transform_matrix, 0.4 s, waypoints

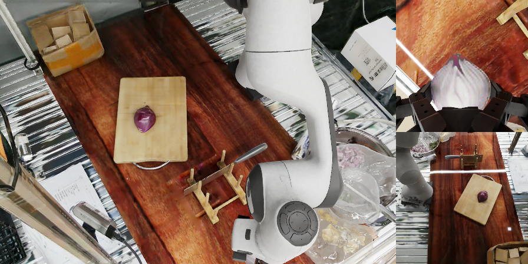R 361 522 125, 1 -1 -100, -63 -78 0, 77. Camera 578 556 1000, -25 -41 -88, -87 49 2
matrix: 0.778 -0.628 0.010 0.361 -0.628 -0.778 -0.009 0.522 0.014 0.001 -1.000 0.125; gripper: 0.077

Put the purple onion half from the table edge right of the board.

matrix: 0.653 -0.758 0.005 0.357 -0.758 -0.653 -0.006 0.419 0.007 0.000 -1.000 0.161; gripper: 0.038
